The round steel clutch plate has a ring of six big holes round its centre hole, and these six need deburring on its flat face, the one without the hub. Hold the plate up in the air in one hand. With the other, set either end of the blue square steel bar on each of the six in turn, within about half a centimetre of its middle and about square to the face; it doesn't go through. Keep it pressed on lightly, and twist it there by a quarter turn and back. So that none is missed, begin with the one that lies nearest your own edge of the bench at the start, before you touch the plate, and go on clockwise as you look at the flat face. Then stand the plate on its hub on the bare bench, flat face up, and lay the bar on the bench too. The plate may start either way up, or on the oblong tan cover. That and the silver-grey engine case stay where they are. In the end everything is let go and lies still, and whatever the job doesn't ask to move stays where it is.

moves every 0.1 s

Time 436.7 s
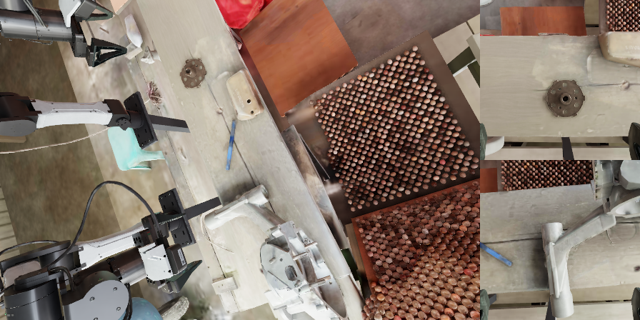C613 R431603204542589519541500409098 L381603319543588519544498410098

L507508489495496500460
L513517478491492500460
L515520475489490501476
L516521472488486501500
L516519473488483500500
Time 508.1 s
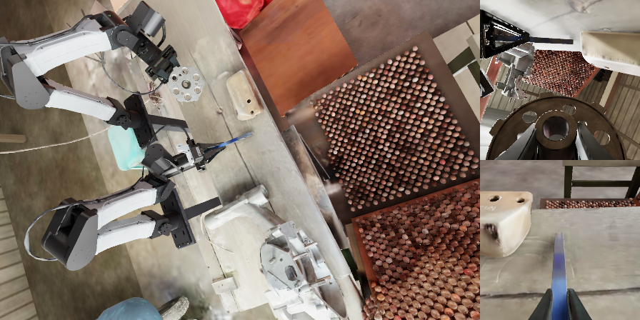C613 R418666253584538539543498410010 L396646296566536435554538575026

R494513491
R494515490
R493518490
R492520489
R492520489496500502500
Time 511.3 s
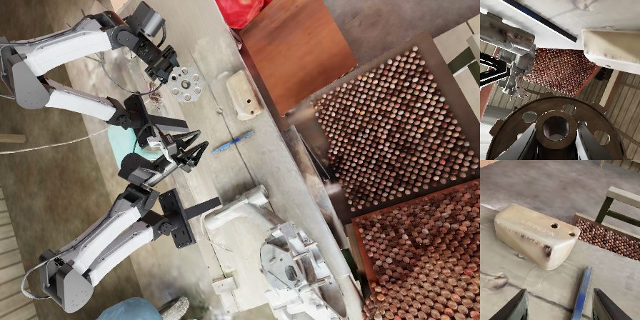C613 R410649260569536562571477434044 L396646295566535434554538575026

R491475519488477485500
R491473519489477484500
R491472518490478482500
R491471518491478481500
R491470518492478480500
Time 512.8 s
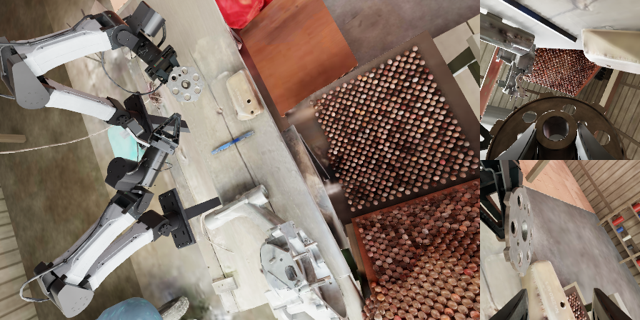C613 R401632274538526589570429490044 L396646296567535434554538575026

R503483503503499496500
R503484503503500497500
R502489501502500498500
R501495500
hold
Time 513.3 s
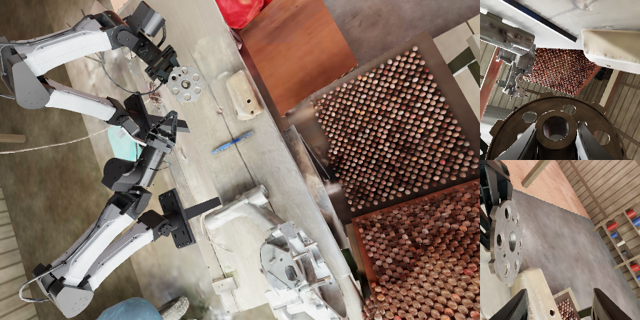C613 R402628275538522590568427489044 L396646296567535434554538575026

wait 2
R496506502
R492512505501500500500
R489518507
R487526507500500501500
R488529504
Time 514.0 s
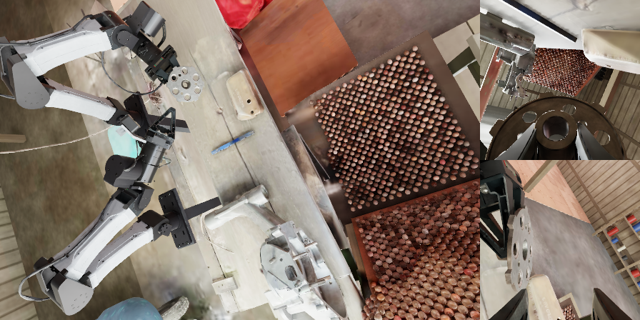C613 R398631277536521591567427490044 L396646296567535434554538575026

R490525504501502501500
R490523504502503502500
R490523504502503502500
R491520503502503502500
R493518503503503502500
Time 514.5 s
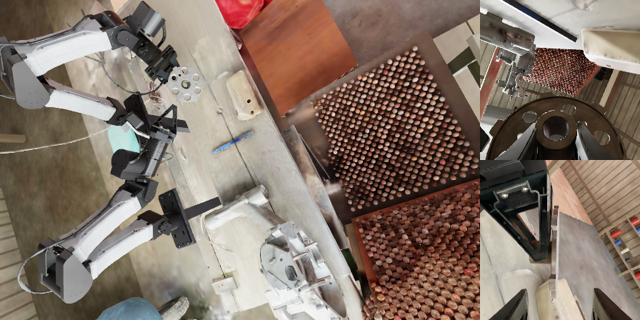C613 R393638281535520592567427491044 L396646296567535434554538575026

R498513502502503501500
R501511502501503502500
R503508501501503502500
R504508503500503502500
R504508504500503502500
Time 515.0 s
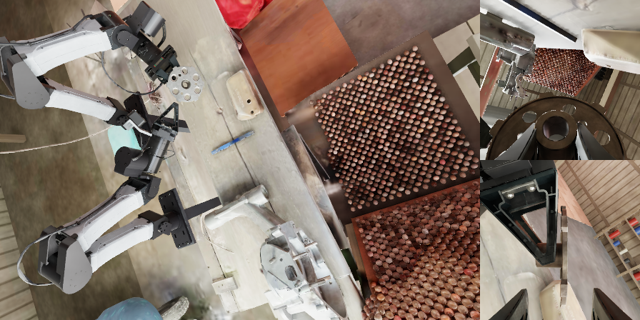C613 R393641283535519592567427489044 L396646296567535434554538575026

R505506505500503502500
R505504506501502502500
R505504506
R504504506
R505504506
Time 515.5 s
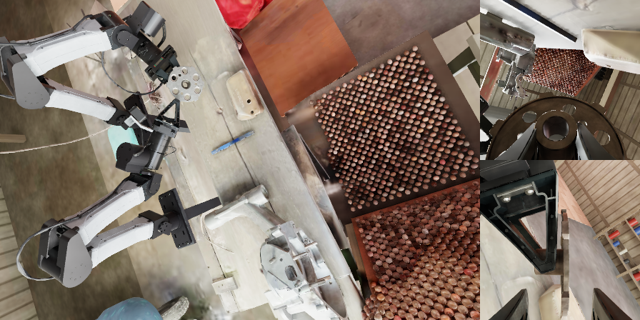C613 R394641285535518592567427489044 L396646296567535434554538575026

R506504505
R507505505
R506506505
R506506505
R503506504
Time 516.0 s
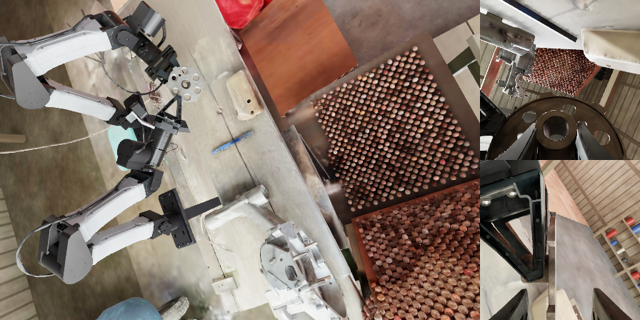C613 R396639287537517591567427487044 L396646296567535434554538575026

R501507502
R500508500
R500509500498501502500
R500509500498501502500
R500508500
R500505500
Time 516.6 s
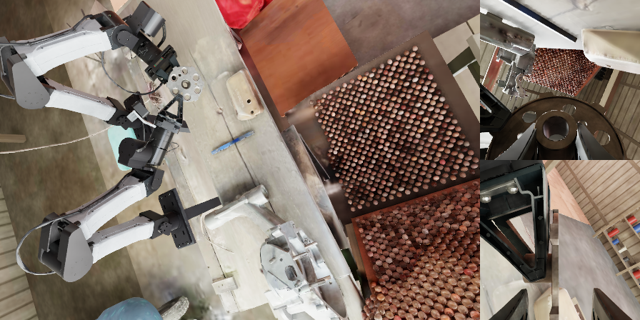C613 R397641288537518591567427488044 L396646296567535434554538575026

R500503499
R499502499
R500502499
R500502499
R501502499
hold
R501502499
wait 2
R500501500499500500460
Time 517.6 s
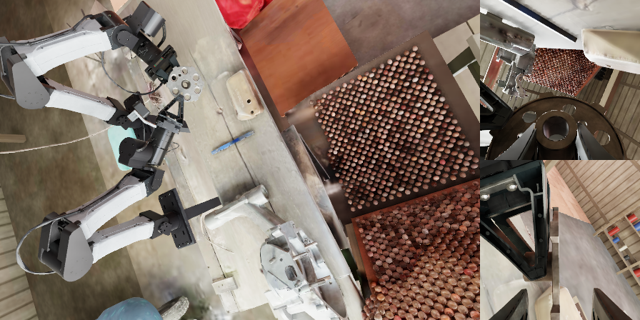C613 R397641288537519591568428487034 L396646296567535434554538575026

R500501500499500500460
R499501500499500500477
hold
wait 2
L500501500501500500517
L500501500501500500517
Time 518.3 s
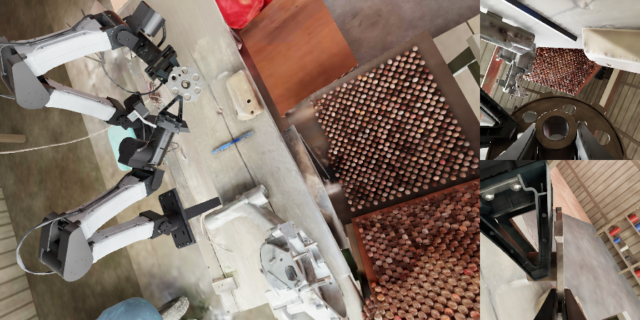C613 R397642288537520591568428488005 L397646296567535434554538575034

L500501500501500500515
R500493501503499499496
R498492502504498499496
R498492502504498499496
R497492502503498499496 L492498507
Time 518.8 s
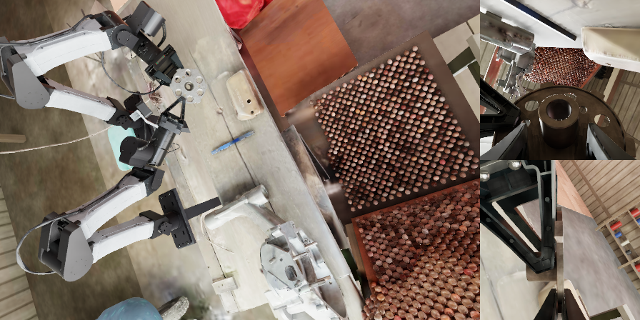C613 R397643287538522590568428489005 L397645296567535434554538575041

R498492502503498499496 L485494514
R498492502503498499496 L478491521
R499493502503499499496 L473492521498501503500
R494499508499500493496 L469495521497498504500
R491506514495502487496 L467497522497496505500
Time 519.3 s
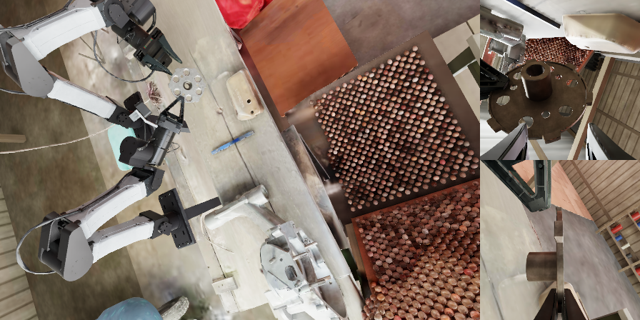C613 R396644288537522590567426491005 L390641308573533440551534579041

R493507513495502488496 L473500512497497505500
R495507515493504486496 L475502514497495505500
R499502516494506484496 L475504518497492505500
R501499516495507485496 L477505519496491506500
R497504517493506483496 L483506511497495506500
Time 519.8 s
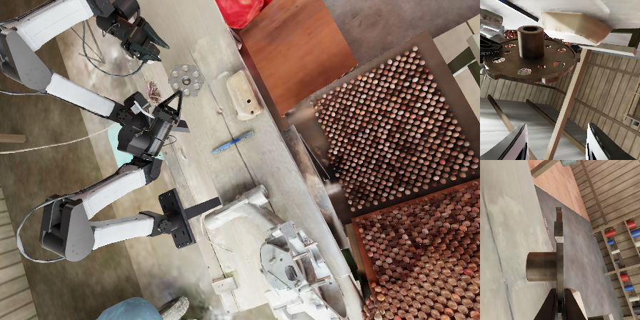C613 R390650294539526588554416501005 L382640319581533451538533586041

R497508517491506481496 L491506499496500506500
R496511519489507479496 L495506493496503505500
R495513520488507478496 L495506493496503505500
R495511519488507477496 L495506493496503505500
R496512518487507477496 L495505493496503505500
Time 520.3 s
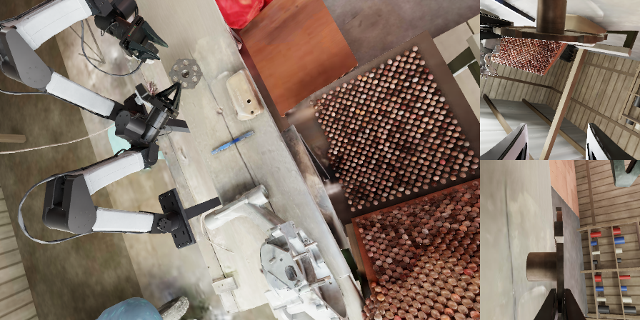C613 R384656302546528584532406514005 L381640319581533452537535586041

R498513515488507479496 L496504494497502505500
R500513511489507481496 L497503496498502503500
R503511505492507486496 L499502497
R505510502495506490496
R506508500498506494496
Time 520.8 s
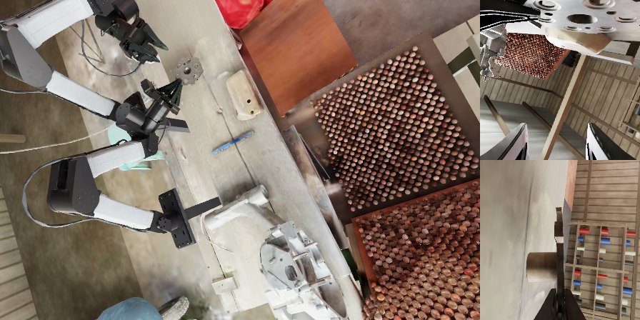C613 R382662305553529580516404524005 L380641318579535449538538585041

R506507501499505495496
R505504501500504497496
R504504501500504497496
R504504502501504498496
R504506501501504498496
